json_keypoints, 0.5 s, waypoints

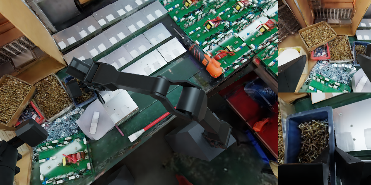R 456 38 44, 43 23 -87, -8 -95 -29, 6. L 355 267 272, 75 2 -66, 2 -100 -1, 86. Camera 145 -3 747, 22 -15 -96, -56 -83 0
{"right": {"points": [404.5, 10.1, 148.9, 457.4, 50.2, 48.1, 455.3, 25.9, 40.6]}, "left": {"points": [265.1, 265.2, 351.5, 355.9, 214.3, 271.7, 354.0, 320.3, 272.4]}}

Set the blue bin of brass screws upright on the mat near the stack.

{"right": {"points": [416.9, 3.3, 186.3, 471.4, 42.1, 86.2, 470.0, 23.1, 80.0]}, "left": {"points": [265.1, 265.2, 351.7, 356.0, 214.3, 271.9, 354.0, 320.3, 272.6]}}
